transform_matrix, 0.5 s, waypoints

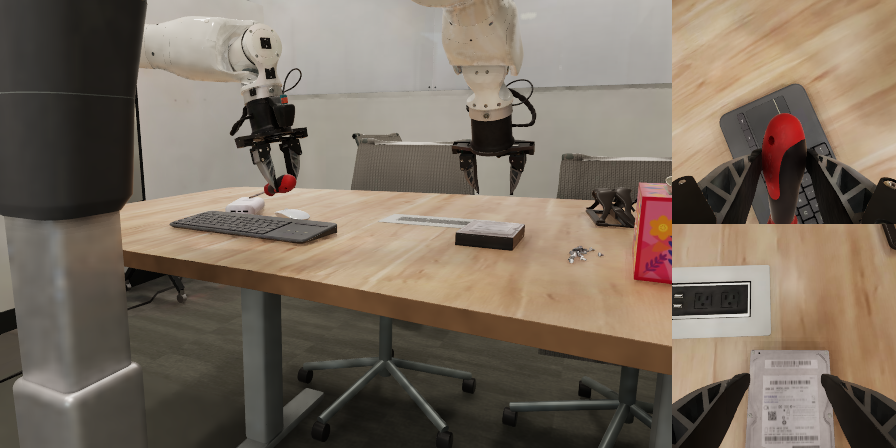R 562 -454 93, 40 -3 -91, -6 -100 0, 63. L 396 -83 108, -1 -23 -97, -86 50 -11, 33. Camera -467 -572 205, 90 39 -18, 40 -92 0
right matrix: 0.912 -0.065 0.404 0.562 -0.059 -0.998 -0.027 -0.454 0.405 0.001 -0.914 0.093; gripper: 0.063
left matrix: -0.514 -0.858 -0.010 0.396 -0.834 0.503 -0.226 -0.083 0.199 -0.108 -0.974 0.108; gripper: 0.033

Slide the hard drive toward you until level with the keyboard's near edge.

right matrix: 0.858 -0.066 0.510 0.603 -0.059 -0.998 -0.031 -0.464 0.511 -0.003 -0.860 0.066; gripper: 0.062
left matrix: -0.873 -0.488 -0.023 0.365 -0.454 0.827 -0.333 -0.143 0.181 -0.280 -0.943 0.118; gripper: 0.000
